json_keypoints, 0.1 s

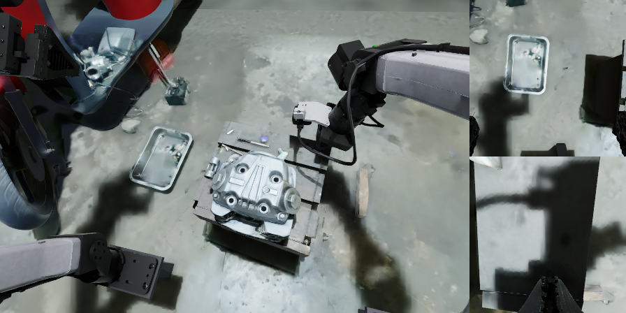R 360 -104 326, -8 23 -97, 99 -9 -10, 6. L 271 359 620, 47 0 -88, 0 -100 0, 94. Camera 56 -19 849, 41 20 -89, 21 -97 -12
{"right": {"points": [370.1, -132.4, 442.5, 347.6, -103.1, 327.6, 373.1, -105.4, 324.9]}, "left": {"points": [214.9, 358.8, 725.8, 271.1, 302.3, 619.5, 270.7, 416.3, 619.8]}}

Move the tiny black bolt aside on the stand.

{"right": {"points": [368.7, -132.4, 442.3, 349.0, -102.0, 327.3, 371.5, -104.0, 325.2]}, "left": {"points": [214.9, 358.8, 725.9, 271.1, 302.2, 619.6, 270.7, 416.2, 619.8]}}
